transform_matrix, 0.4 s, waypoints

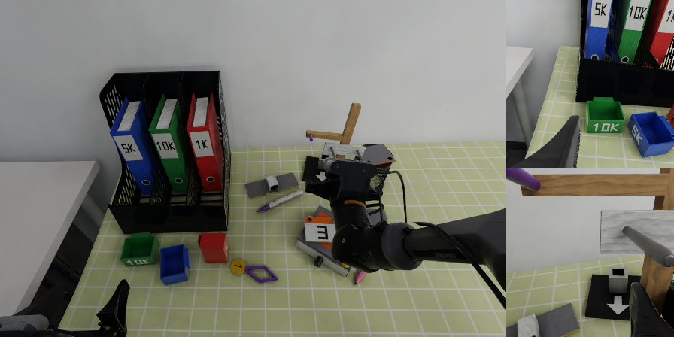R 432 -136 126, 96 -9 -26, -11 -99 -9, 16. L 172 294 156, 96 -2 -29, 0 -100 9, 100. Camera 23 24 591, 67 4 -74, 0 -100 -5
right matrix: 0.247 -0.111 0.963 0.432 -0.112 -0.990 -0.085 -0.136 0.963 -0.087 -0.257 0.126; gripper: 0.016
left matrix: 0.291 0.003 0.957 0.172 0.089 -0.996 -0.024 0.294 0.953 0.092 -0.290 0.156; gripper: 0.100

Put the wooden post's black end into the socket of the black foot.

right matrix: 0.140 -0.237 0.961 0.428 -0.044 -0.971 -0.233 -0.173 0.989 -0.010 -0.146 0.140; gripper: 0.000
left matrix: 0.291 0.003 0.957 0.172 0.089 -0.996 -0.024 0.293 0.953 0.093 -0.290 0.156
